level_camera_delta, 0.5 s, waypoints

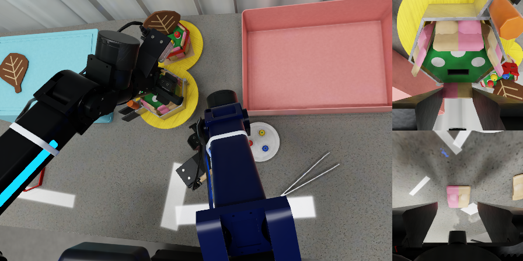R -113 686 11, -38 88 -29, 61 0 -79, 59. L -185 567 202, 28 87 40, -82 0 57, 38. Camera 726, -20 97 14, 98 21 0

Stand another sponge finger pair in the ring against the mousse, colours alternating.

R501509500500500500501 L499501500500500500515
